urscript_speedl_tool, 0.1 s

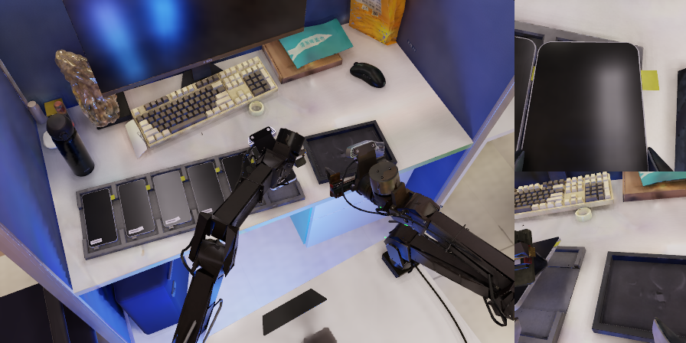R 207 1052 651, -47 41 79, 88 14 45, 87. L 37 1132 704, -5 81 59, 90 -22 38, 76. Camera 1209, -1 86 52, 100 1 0

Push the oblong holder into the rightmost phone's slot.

speedl(in_tool([-0.039, 0.052, 0.001, -0.10, 0.14, -0.27]), a=5) # right
rq_move(0) # right
speedl(in_tool([-0.023, 0.017, 0.027, 0.06, 0.15, 0.21]), a=5) # left
rq_move(76) # left
